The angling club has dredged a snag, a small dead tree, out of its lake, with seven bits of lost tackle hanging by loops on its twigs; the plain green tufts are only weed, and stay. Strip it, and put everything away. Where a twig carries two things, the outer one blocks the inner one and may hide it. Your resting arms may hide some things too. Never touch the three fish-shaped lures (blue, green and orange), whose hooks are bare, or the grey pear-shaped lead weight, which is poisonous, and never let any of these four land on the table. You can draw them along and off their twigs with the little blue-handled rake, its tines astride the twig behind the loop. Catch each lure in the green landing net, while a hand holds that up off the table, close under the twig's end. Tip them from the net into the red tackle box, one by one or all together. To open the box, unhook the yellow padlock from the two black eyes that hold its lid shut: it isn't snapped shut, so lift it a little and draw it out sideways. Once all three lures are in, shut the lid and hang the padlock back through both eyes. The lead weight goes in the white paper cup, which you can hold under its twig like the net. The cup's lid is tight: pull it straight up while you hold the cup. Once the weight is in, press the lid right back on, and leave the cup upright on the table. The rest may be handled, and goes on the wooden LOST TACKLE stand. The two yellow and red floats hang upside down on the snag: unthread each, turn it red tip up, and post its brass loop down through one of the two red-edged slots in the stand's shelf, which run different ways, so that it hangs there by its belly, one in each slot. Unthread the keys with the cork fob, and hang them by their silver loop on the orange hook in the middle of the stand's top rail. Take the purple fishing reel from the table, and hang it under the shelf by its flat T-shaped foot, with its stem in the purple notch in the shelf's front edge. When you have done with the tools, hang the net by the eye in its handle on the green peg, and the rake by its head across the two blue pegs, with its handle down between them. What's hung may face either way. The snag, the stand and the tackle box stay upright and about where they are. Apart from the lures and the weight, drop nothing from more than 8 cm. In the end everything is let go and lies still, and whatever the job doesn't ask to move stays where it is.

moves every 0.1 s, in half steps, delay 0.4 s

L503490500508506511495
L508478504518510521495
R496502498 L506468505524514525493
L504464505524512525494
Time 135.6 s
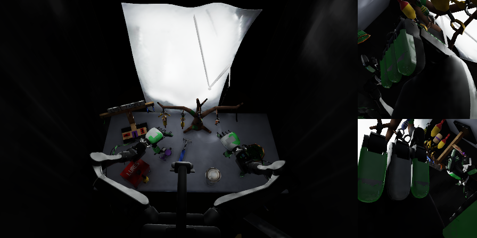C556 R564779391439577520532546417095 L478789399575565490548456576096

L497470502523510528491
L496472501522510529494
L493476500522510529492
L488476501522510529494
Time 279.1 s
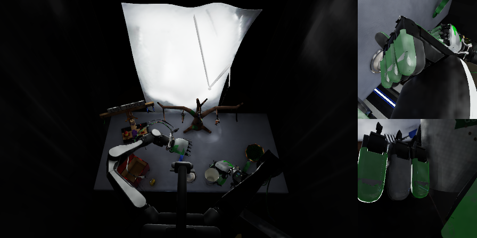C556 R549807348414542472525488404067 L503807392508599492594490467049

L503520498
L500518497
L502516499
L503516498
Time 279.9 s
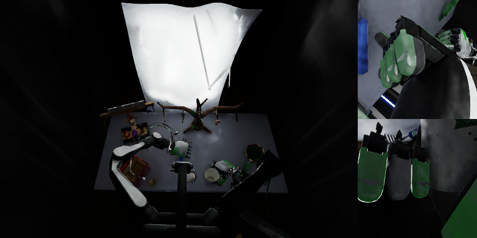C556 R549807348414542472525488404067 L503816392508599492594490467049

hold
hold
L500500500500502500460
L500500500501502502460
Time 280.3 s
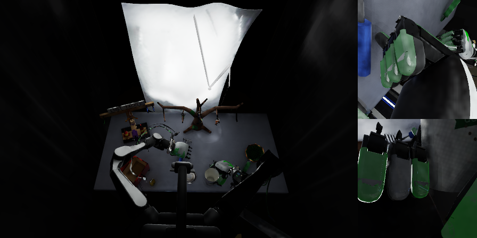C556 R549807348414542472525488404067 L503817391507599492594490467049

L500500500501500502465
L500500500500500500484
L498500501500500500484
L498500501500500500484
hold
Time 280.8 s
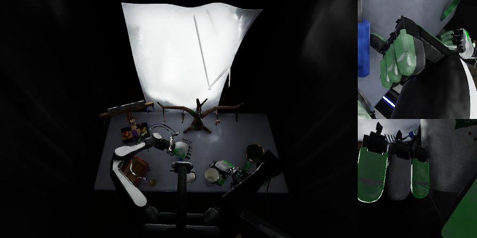C556 R549807348414542472525488404067 L504817391507599492594490467020

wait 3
L498486501
L498474501
L500466503
L501462504
L497446502502498496490
L496428501501498494490
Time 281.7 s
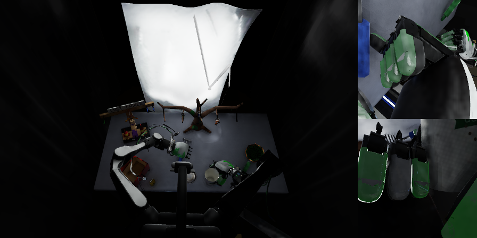C556 R549807348414542472525488404067 L504817391507599491594491466020

L492420503501498494490
L491420502502498493490
L492420496502498493490
L492424493501500494490
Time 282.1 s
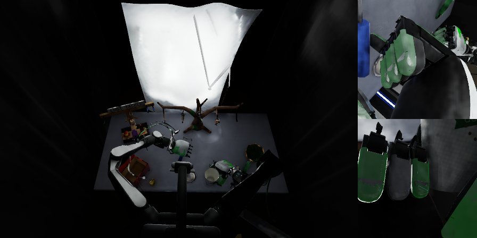C556 R549807348414542472525488404067 L504809391508599491594490467020

R493490528502508496490 L494422492502500493490
R485482554504516489490 L496420491502500493490
R483476568506520488490 L496424488
R483472570505524494490 L497424490
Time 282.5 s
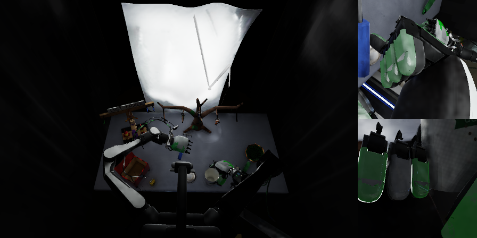C556 R549807348414542472525488404067 L503794390511599490594486468020

R483468573507524500490 L499420488503502498490
R483468573508524504490 L502422489505502496490
R481470574508524507490 L509424498504502499490
R482474576508524507490 L514424509502500503490
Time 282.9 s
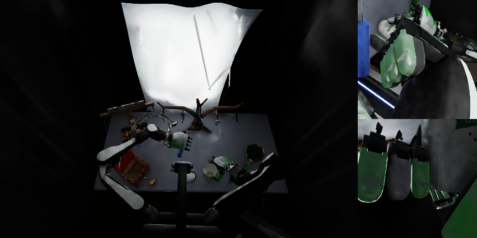C556 R547806356416550480515487402067 L503781387514598490593483468020

R482476576508522507490 L519426516504500505490
R483478578507522510490 L532432529504498505490
R483478583507524512490 L537440540500494507490
R485478579506524511490 L541446544499494508490
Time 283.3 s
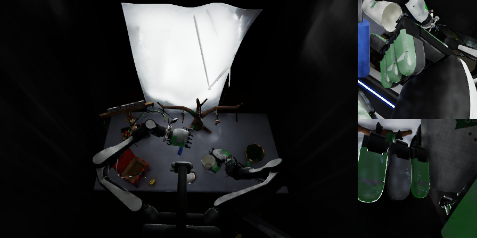C556 R546802369415552494500490401067 L504767385513599489593484467020

R483480580506524511490 L548450547496492508490
R481480582506524511490 L555454546492492509490
R480482580506522511490 L556460545492492509490
R480482580506524511490 L560466540488492507490
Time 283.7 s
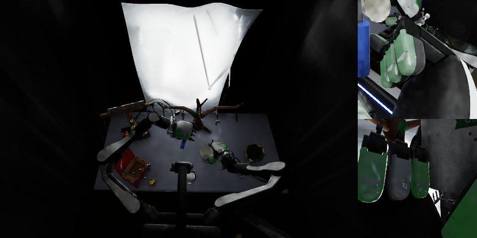C556 R543800382413549507487492401067 L508755391508599489595489471020

R483482580506526508490 L560472533484490505490
R482482576506526508490 L556478528484490505490
R490486553503518508490 L539484518490496503490
R492488543504514505490 L531492512493498500490
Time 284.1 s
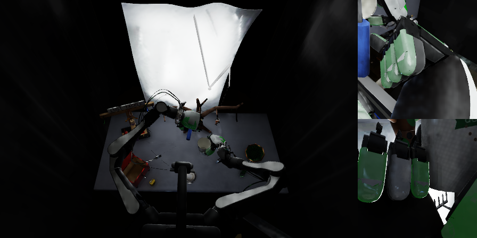C556 R540798395413545519476492403067 L516748400503598482598493479020

R498486541503514500490 L523498508490496500490
R500484543503514500490 L519502508489494498490
R500484537502514503490 L516504508492496499490
R503488530502512503490 L515502506494498499490
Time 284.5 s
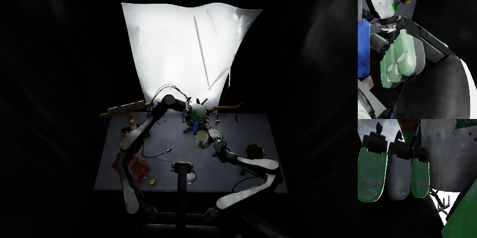C556 R536796406414541529465492407067 L524745405502596473599494485020

R505488526503510500490 L514502505494498499490
R506488525503510500490 L512500503494498499490
R504488525503510500490 L510500503494498499490
R504490525503510500490 L510500503494498499490
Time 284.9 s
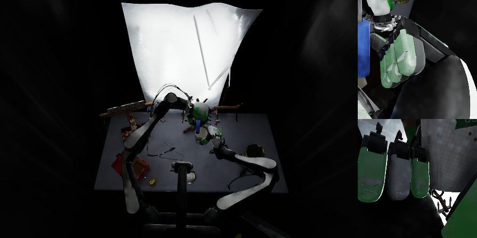C556 R535794411415541533460492409067 L526745406503595468599493489020

R504490522503510500490 L510500503
R506492515503508500490 L506500501
R508492511503506500490 L504500499
R509492508503506500490
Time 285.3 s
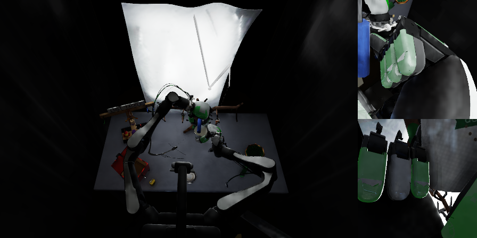C556 R535794414416541536458492410067 L528746407504594465599492490020

R509492508503506500490
R509494508503506500490
R509494508503506500490
R509494508503506500490
